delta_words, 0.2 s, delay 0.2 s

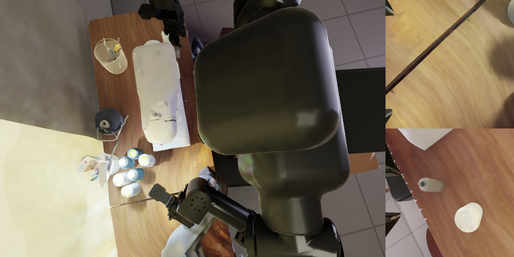R -53 819 520, 22 97 -7, 34 -1 94, 49. L -54 903 -166, -9 99 5, 54 1 84, 107. Camera 942, 0 99 15, 100 0 0

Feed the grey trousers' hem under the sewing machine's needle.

R up 4 near 2 tipnear 1 tipleft 1 open 1 L right 3 down 7 away 4 cw 1 tipright 1
